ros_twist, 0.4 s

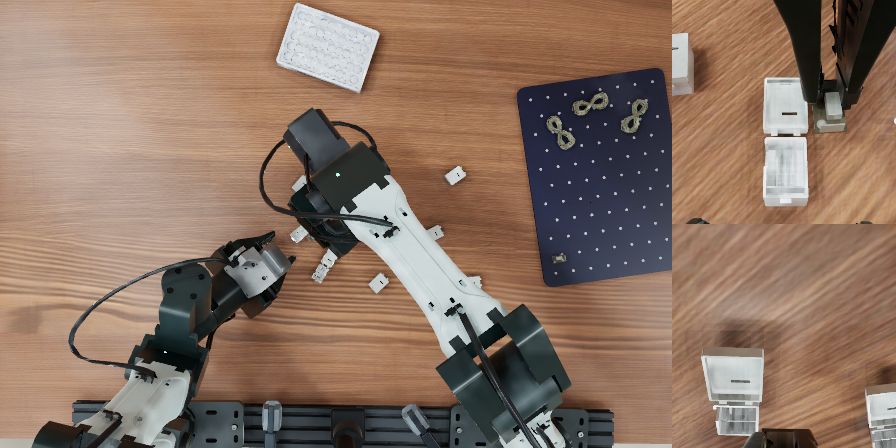R 284 51 41, -29 27 -92, -70 -71 2, 10. L 254 107 32, 55 -62 -57, -75 -66 -1, 34. Camera 294 17 894, 0 1 -100, 2 -100 -1

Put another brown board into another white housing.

right_twist: {linear: {x: 0.001, y: -0.003, z: 0.002}, angular: {x: -0.01, y: -0.01, z: 0.01}}
right_gripper: {position: 0.006}
left_twist: {linear: {x: 0.002, y: 0.002, z: 0.003}, angular: {x: 0.00, y: -0.01, z: 0.01}}
left_gripper: {position: 0.033}
